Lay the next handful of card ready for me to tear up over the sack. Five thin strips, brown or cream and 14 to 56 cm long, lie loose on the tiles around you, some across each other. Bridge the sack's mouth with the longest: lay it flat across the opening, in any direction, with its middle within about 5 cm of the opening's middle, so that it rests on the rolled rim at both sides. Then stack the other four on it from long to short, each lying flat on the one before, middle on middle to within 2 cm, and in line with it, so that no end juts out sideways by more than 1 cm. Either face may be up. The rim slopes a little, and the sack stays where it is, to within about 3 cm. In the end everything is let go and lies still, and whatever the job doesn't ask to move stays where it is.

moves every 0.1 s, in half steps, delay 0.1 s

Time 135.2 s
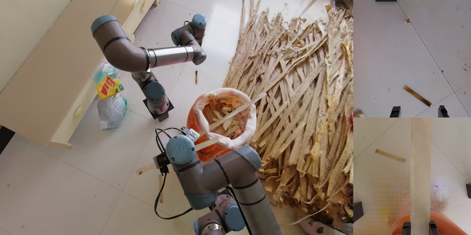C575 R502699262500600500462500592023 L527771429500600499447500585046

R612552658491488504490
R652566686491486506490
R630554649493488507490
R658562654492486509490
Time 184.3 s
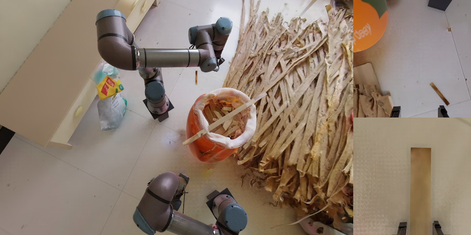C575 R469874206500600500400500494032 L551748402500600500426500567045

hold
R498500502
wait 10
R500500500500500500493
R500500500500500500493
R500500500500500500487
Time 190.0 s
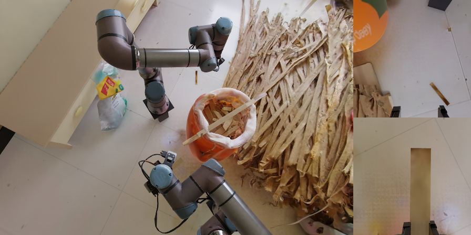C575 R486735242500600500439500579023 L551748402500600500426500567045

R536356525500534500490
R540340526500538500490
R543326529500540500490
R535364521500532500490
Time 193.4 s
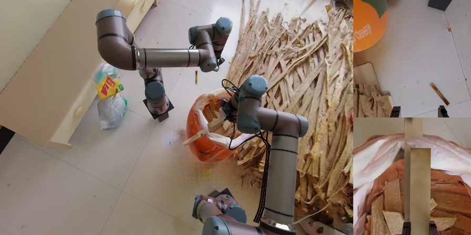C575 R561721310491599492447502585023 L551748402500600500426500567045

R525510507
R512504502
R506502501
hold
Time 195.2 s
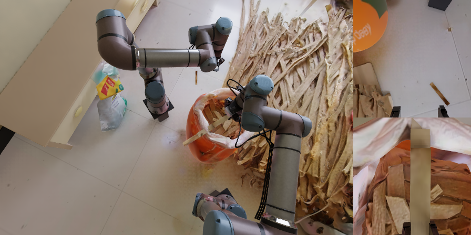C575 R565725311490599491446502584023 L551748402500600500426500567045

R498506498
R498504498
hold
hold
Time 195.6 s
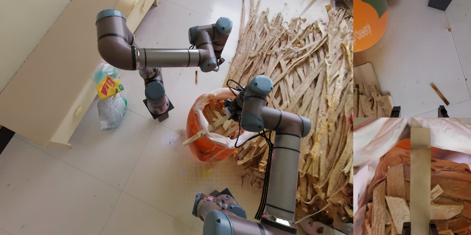C575 R565725311490599491446502584023 L551748402500600500426500567045

hold
R498500500500500500523
R498500500502500500523
R498500500502500500523
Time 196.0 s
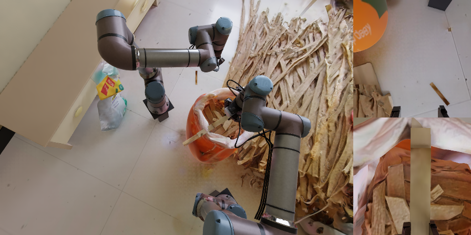C575 R565725311490599491446502584023 L551748402500600500426500567045

R498500500500500500523
R500488500500500500515
R502476502
R515452497
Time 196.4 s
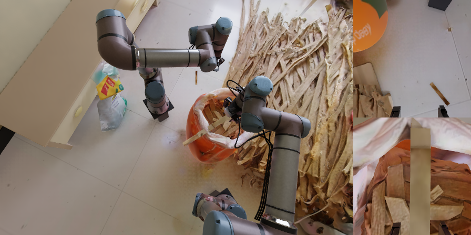C575 R565725311490599492446502584046 L551748402500600500426500567045

R528434493
R547418487
R565408480
R571404479
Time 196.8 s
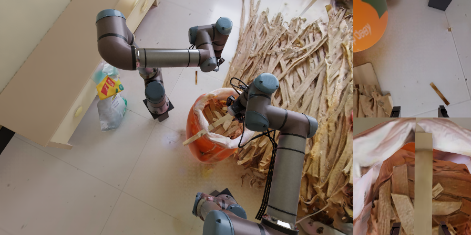C575 R568719310490599491446502584046 L551748402500600500426500567045

R572406477
R554428482
R537452487
R522472492
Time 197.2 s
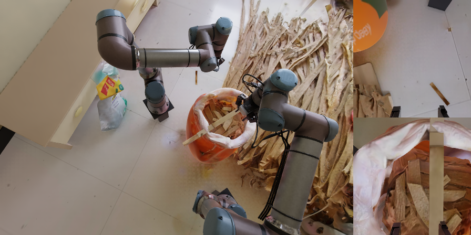C575 R576708308490599491446502584046 L551748402500600500426500567045

R511486496
R507492497
R504496499
R502496500
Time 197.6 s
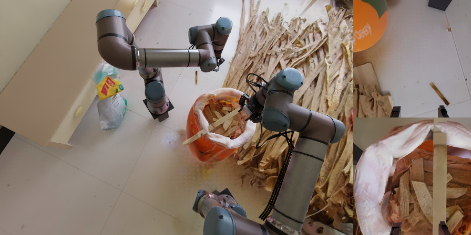C575 R578706307490599491446502584046 L551748402500600500426500567045

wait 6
R517500495
R565496480
R633488456
R703480421
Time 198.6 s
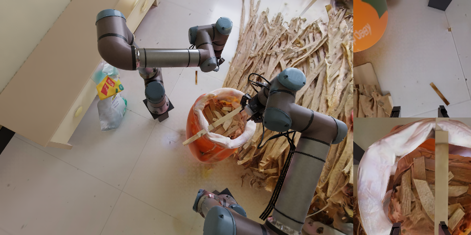C575 R581705307490599491446502584046 L551748402500600500426500567045

R755472380
R710476393
R722474361
R715474335
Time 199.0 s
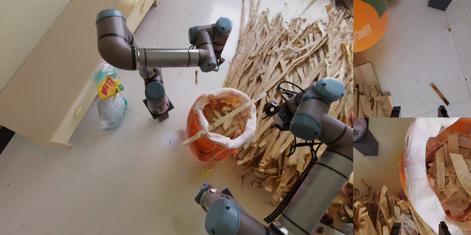C575 R607702296490599491446502584046 L551748402500600500426500567045

R667480363
R659480349
R636482355
R608484374
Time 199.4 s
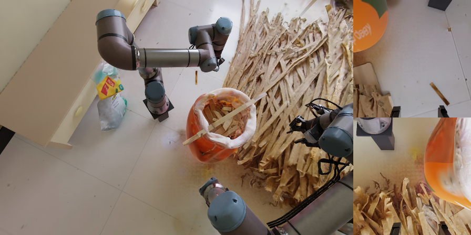C575 R629700279490599491446502584046 L551748402500600500426500567045

R575488408
R544494441
R522496468
R509498483
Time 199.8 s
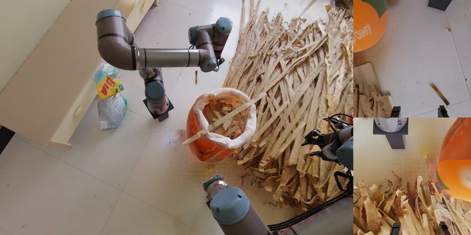C575 R640698267490599491446502584046 L551748402500600500426500567045

R503500493
R501500496
hold
hold
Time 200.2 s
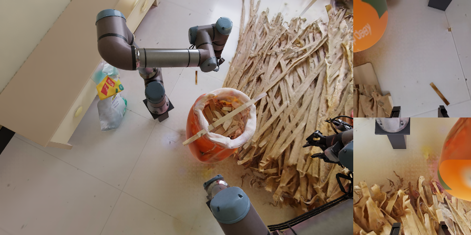C575 R641698266490599491446502584046 L551748402500600500426500567045

L504506503
L516520511500496500500
L534542525500490500500
L553572541500484500500
L572606559500478500500
L583642575500474500500
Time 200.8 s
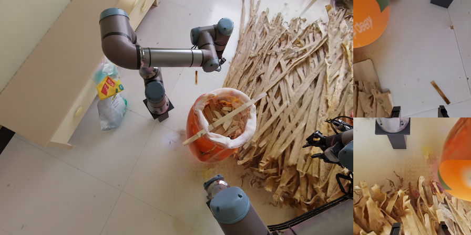C575 R641698265490599491446502584046 L555752404500600500423500564045

L587678590500468500500
L582712605500464500500
L559672585500472500500
L546694590500468500500
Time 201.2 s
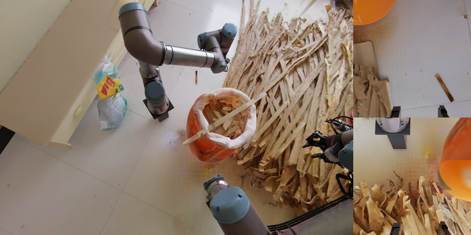C575 R641698265490599491446502584046 L565772414500600500416500554045

L531718595500466500500
L513754604500462500500
L504706584500468500500
L484724584500466500500
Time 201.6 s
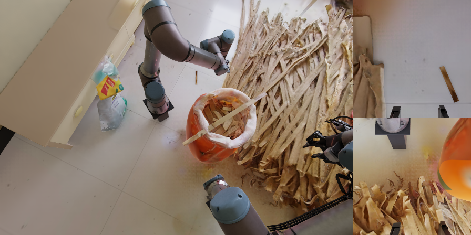C575 R641698265490599491446502584046 L570797426500600500409500542045

L462736580498466500500
L464690562498472500500
L444708559498470500500
L425716553500468500500
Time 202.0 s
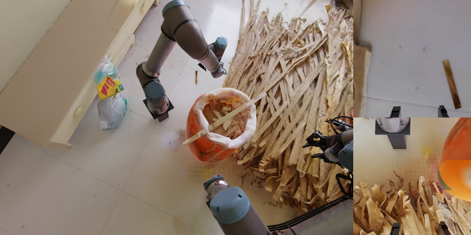C575 R641698265490599491446502584046 L568823435500600500405500530045

L405728547500466500500
L391728538500466500500
L386710529500468500500
L391682518500472500500
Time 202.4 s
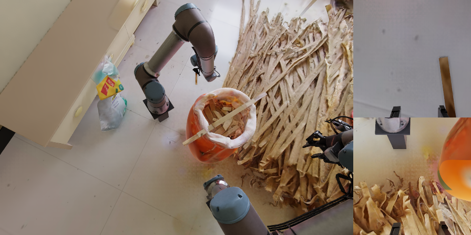C575 R641698265490599491446502584046 L558849441500600500401500517045

L404646510500476500500
L426606504500482500500
L451568501500488500500
L470540498500494500500
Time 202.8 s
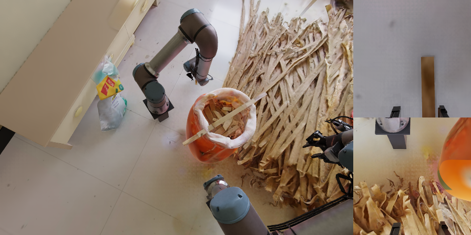C575 R641698265490599491446502584046 L547868443500600500400500506045

L484520499
L492510498
L496506499
L498502500
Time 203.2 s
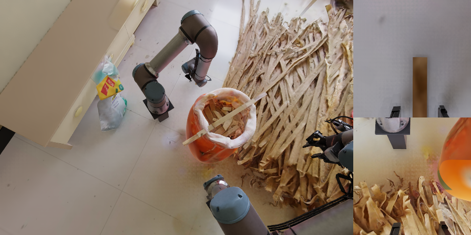C575 R641698265490599491446502584046 L544871443500600500400500505045

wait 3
L498504500
L498506500
L498508500
L500506500
L500506500500498500495
L502506502500498500495
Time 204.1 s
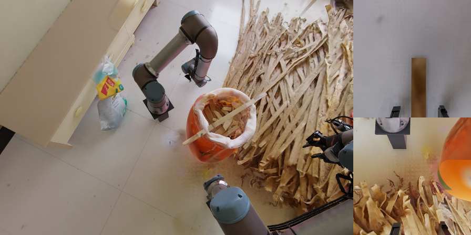C575 R641698265490599491446502584046 L544872443500600500400500504045

L502508502500498500495
L502506502
L500504500500500500493
L500504500500500500495
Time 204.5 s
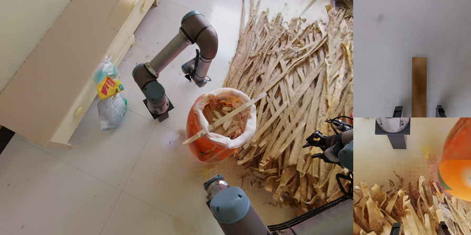C575 R641698265490599491446502584046 L544873443500600500400500504040

L500502500500500500490
L500502500500500500490
L502500500500500500489
L502500500500500500491
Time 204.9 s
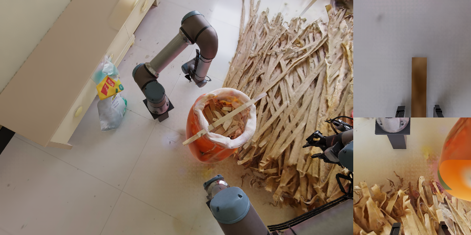C575 R641698265490599491446502584046 L544873443500600500400500504033

L502500500500500500494
L500500500500500500495
hold
hold
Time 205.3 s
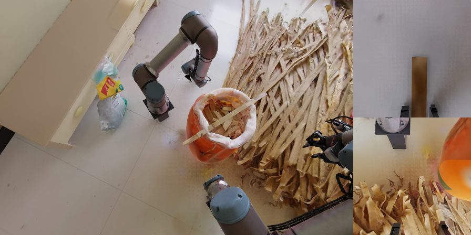C575 R641698265490599491446502584046 L544873443500600500400500504026

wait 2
L500500500500500500493
L500500500500500500493
L500500500500500500487
L500500500500500500487
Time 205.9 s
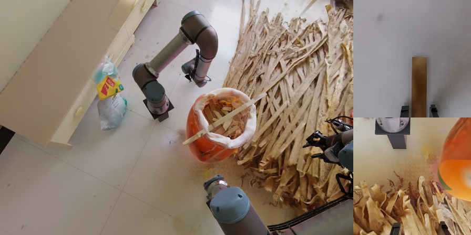C575 R641698265490599491446502584046 L544873443500600500400500504023

L500500500500500500479
L500500500500500500481
L500500500500500500483
L500500500500500500483
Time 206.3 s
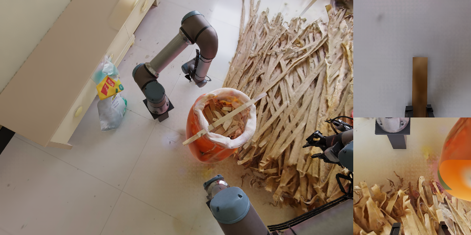C575 R641698265490599491446502584046 L544873443500600500400500504016

L500500500500500500483
hold
L500484500
L500466498
L502428492
L504394489
L506362477500504500490
L506338469500508500490
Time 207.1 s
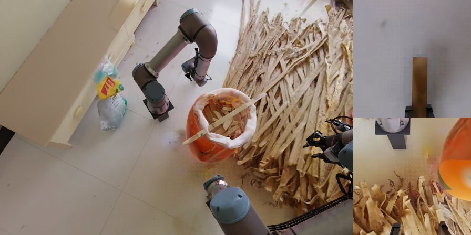C575 R641698265490599491446502584046 L544866442500600500400500504016

L508324457500518500490
L507360465500516500490
L506358458500522500490
L507354451500524500490
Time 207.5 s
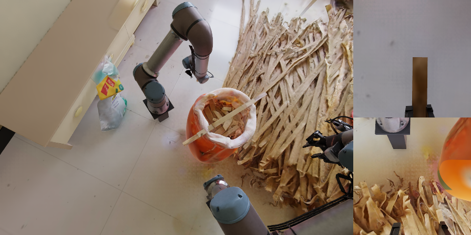C575 R641698265490599491446502584046 L545847438500600500400500509016

L507340442500528500490
L509328432500532500490
L506366446500526500490
L507364442500526500490
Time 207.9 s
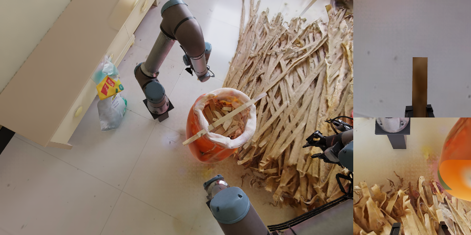C575 R641698265490599491446502584046 L546829432500600499402500520016

L508362438500528500490
L510348429500530500490
L509336420500532500490
L506372436500526500490
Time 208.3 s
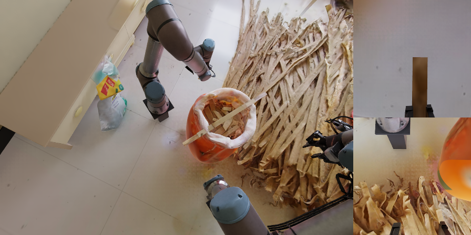C575 R641698265490599491446502584046 L547814426500600499404500529016

L507368432500526500490
L508366426500528500490
L510352416500530498490
L513340409500532498490
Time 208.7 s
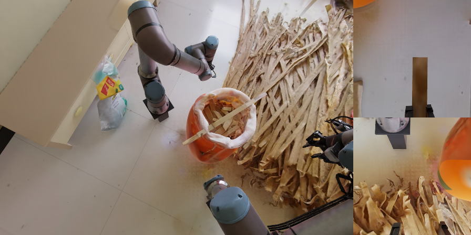C575 R641698265490599491446502584046 L548795416499600499409500542016

L510374429500526498490
L508372424500526500490
L509368418500528500490
L511356409500530500490
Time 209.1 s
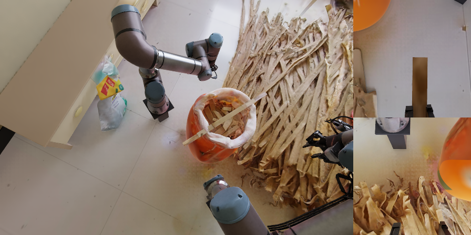C575 R641698265490599491446502584046 L550779406500600500415500552016

L513344399500532500490
L509378420500526500490
L508376416500526500490
L509374412500528498490
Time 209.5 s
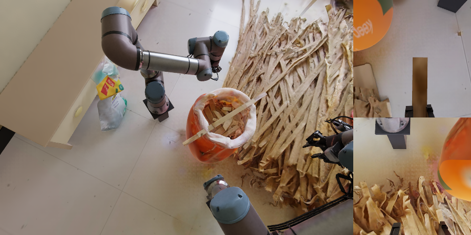C575 R641698265490599491446502584046 L551762395499600500422500562016

L511362400500530498490
L513352390500532498490
L508384414500526500490
L509380410500526500490
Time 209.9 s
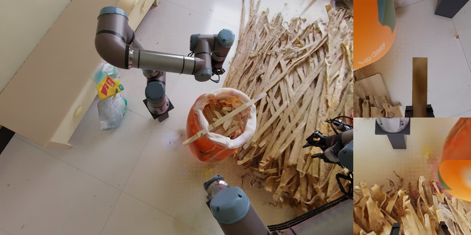C575 R641698265490599491446502584046 L553747384500600500430500571016

L510378406500528500490
L512366394500530500490
L511366390500530500490
L510370392500528500490
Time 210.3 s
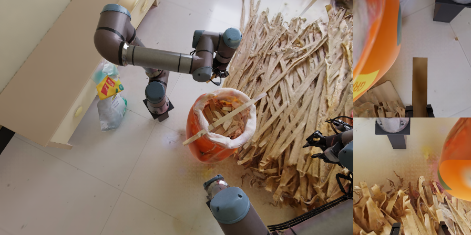C575 R641698265490599491446502584046 L554732373499600500438500579016

L507404420500520500490
L504436446500514500490
L502464470500508500490
L501482484
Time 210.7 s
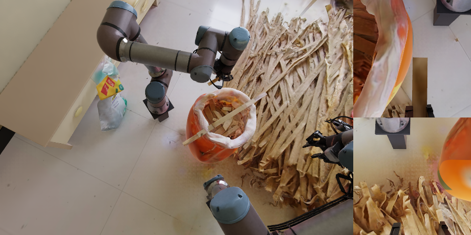C575 R641698265490599491446502584046 L555720362499600500446500584016

L500490492
L501494496
hold
hold
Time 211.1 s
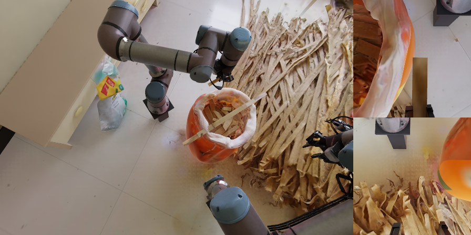C575 R641698265490599491446502584046 L555718361499600500447500585016

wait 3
L511502474
L536506405493500503490
L562512312488498510490
L571520226485498515490
L556518262487498514490
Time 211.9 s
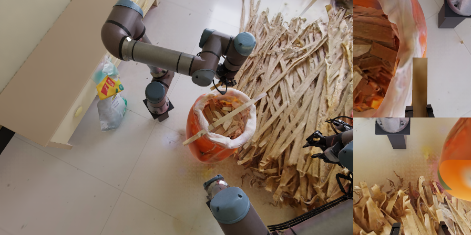C575 R641698265490599491446502584046 L559718351498600498447501585016

L539524245489498516490
L521522286491498515490
L510516343494500511490
L503512397497500507490
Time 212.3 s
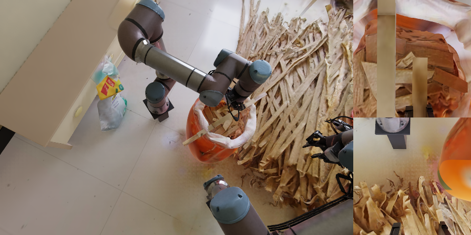C575 R641698265490599491446502584046 L565721321492599493446502584016

L501506443
L501504472
L501502486
L501500494
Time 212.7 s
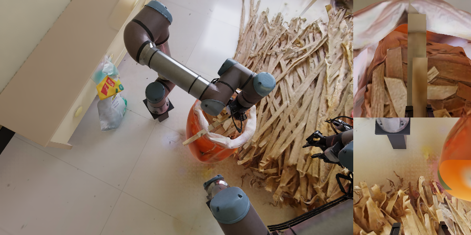C575 R641698265490599491446502584046 L565722312489599492446501584016

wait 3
L498502498
L498504498
L498506498
L498508500
L498508500
L498508500
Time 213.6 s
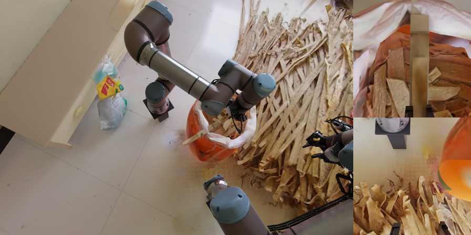C575 R641698265490599491446502584046 L565722311489599492446501584016

L498508500
L498510500
L498510500
L498508500
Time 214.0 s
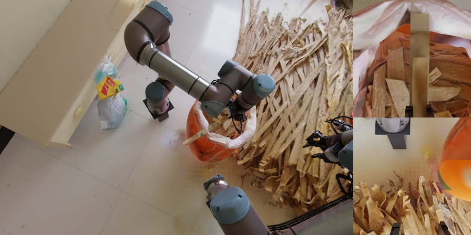C575 R641698265490599491446502584046 L565723311489599492446501584016

L498508500
L498506500
L498506500
L498504500
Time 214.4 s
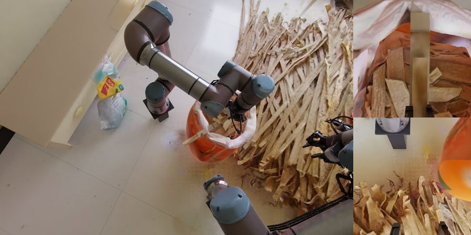C575 R641698265490599491446502584046 L565724311489599492446501584016

hold
hold
L500502502500500500529
L500500502500500500529
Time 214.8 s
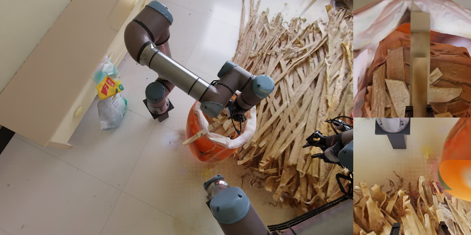C575 R641698265490599491446502584046 L565724311489599492446501584016

L500500502500500500529
L500500502500500500529
L502488502500500500523
L502476502500500500506
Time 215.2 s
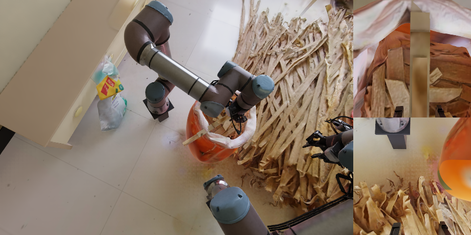C575 R641698265490599491446502584046 L565724311489599492446501584042

L509448518
L514424531
L524404555
L532394575
